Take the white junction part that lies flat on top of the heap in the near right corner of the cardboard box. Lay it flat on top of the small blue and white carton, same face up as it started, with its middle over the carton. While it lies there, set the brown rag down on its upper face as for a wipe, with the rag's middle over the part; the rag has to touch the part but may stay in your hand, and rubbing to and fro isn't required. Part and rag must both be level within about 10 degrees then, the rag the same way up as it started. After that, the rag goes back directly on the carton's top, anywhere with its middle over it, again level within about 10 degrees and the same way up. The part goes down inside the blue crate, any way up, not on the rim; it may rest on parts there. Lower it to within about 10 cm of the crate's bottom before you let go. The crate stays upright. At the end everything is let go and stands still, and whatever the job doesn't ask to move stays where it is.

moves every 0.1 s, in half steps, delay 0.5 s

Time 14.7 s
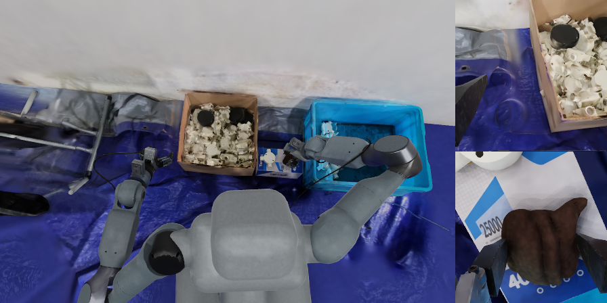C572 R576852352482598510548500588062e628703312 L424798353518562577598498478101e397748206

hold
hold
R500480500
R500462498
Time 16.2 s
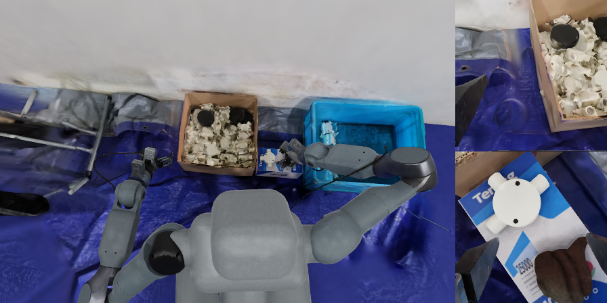C572 R561838354469591527563498578080e636702302 L424798353518562577598498478101e397748206

hold
hold
hold
R498514502
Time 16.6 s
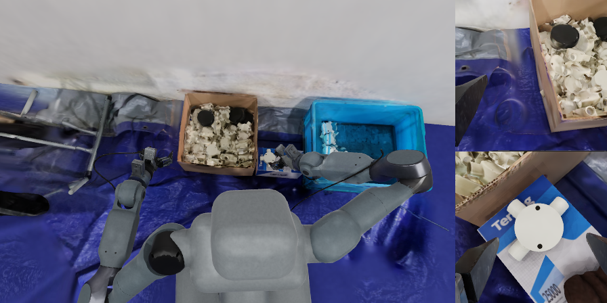C572 R553839353464587534568500573080e637706301 L424798353518562577598498478101e397748206

R498530504
R493544510
R489550515
R489542515
R491532514
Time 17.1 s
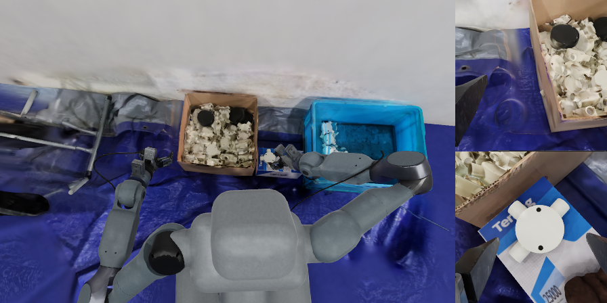C572 R553839353463586535568500573080e636708302 L424798353518562577598498478101e397748206

R493522512e492522506
R493516510e494520502
R496508506
R498502502
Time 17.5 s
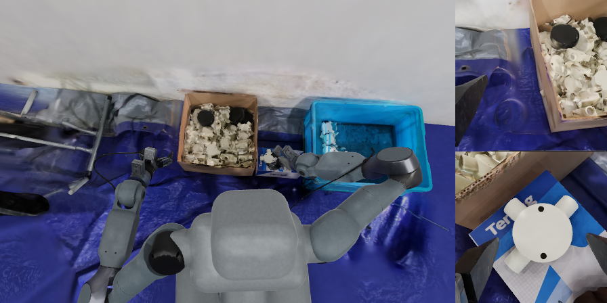C572 R551847354463586534568500573080e633712306 L424798353518562577598498478101e397748206

hold
hold
hold
R498500500500500502460
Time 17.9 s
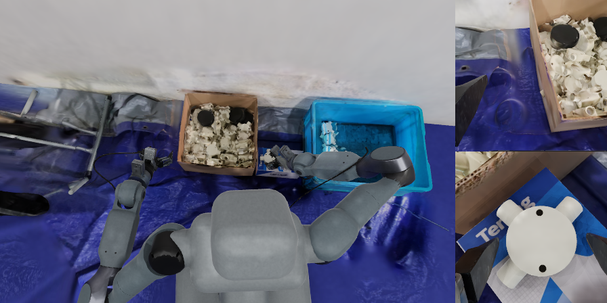C572 R550852356464586535568500573080e631716308 L424798353518562577598498478101e397748206

R498500500500500502460
R500500502500502500460
R502500502500502500460
R500500500500500500460
R500500500500500500460
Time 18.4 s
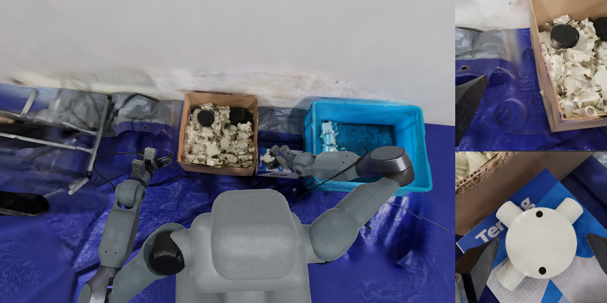C572 R549852356463586534568500573070e631716308 L424798353518562577598498478101e397748206

R508480502500504500490
R516462503502510502490
R527430510506516504490
R534410508508520504490
